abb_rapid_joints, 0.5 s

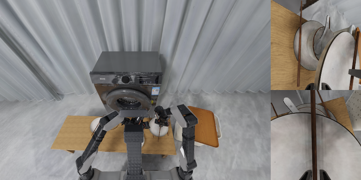R joints 23 102 -59 26 -9 37, 289 -229 455, 0 -1 -100, -29 -96 0, 6. L joints -54 128 -77 -15 -7 -54, 280 -122 446, 11 -70 -71, 8 -70 71, 5. Camera -90 -29 1393, 66 2 -75, 0 -100 -3
T_ROB_R: MoveAbsJ [23.4,101.5,-59.2,25.5,-8.6,37.5], vmax, fine, tool0;
T_ROB_R: g_MoveTo 5.9;
T_ROB_L: MoveAbsJ [-54.2,128.5,-76.7,-14.9,-7.0,-54.0], vmax, fine, tool0;
T_ROB_L: g_MoveTo 5.3;

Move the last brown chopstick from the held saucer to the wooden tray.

T_ROB_R: MoveAbsJ [23.6,100.0,-60.8,28.6,-8.7,37.7], vmax, fine, tool0;
T_ROB_R: g_MoveTo 0.0;
T_ROB_L: g_MoveTo 0.0;
